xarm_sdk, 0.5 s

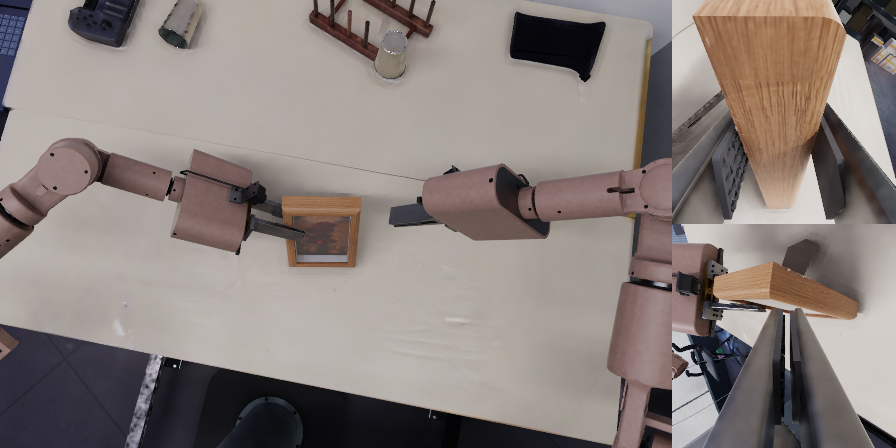R 556 -196 205, -10 71 -70, -4 -70 -71, 2. L 527 -41 115, -2 -90 -43, -88 -19 44, 28. Camera 410 -137 895, 17 4 -99, 20 -98 -1
right.set_servo_cartesian([556.2, -196.1, 205.0, -134.4, 5.8, 2.4])
right.set_gripper_position(20)
left.set_servo_cartesian([527.1, -41.2, 115.2, 134.1, -52.0, -38.9])
left.set_gripper_position(291)

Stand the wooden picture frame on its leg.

right.set_servo_cartesian([556.2, -196.0, 205.0, -134.4, 5.7, 2.4])
right.set_gripper_position(14)
left.set_servo_cartesian([527.1, -40.9, 110.2, 134.4, -52.3, -39.5])
left.set_gripper_position(0)
